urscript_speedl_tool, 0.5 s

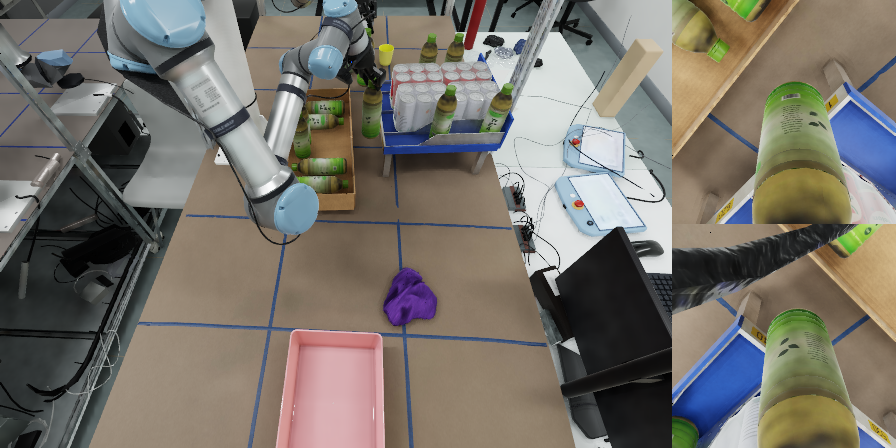R 100 632 986, 33 89 31, -69 0 72, 43. L 96 631 1305, 29 89 -35, 77 0 64, 43. Camera 1015, -2 81 58, 100 3 0

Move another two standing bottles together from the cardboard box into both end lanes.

speedl(in_tool([0.000, 0.000, 0.001, 0.00, -0.01, 0.01]), a=5) # right
rq_move(245) # right
speedl(in_tool([0.000, -0.001, 0.001, 0.00, -0.01, -0.01]), a=5) # left
rq_move(245) # left
